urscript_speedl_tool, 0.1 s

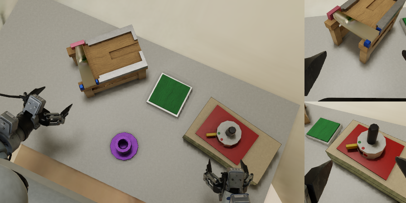R 213 1147 108, 2 66 75, 100 -1 -2, 90. L -287 1156 307, 44 58 69, 84 -1 -53, 101. Camera 1380, 0 97 24, 100 0 0

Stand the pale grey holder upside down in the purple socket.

speedl(in_tool([0.089, 0.083, 0.190, 0.73, -0.58, -0.61]), a=5) # right
rq_move(114) # right
speedl(in_tool([0.000, 0.000, 0.000, 0.00, 0.00, 0.00]), a=5) # left
rq_move(0) # left
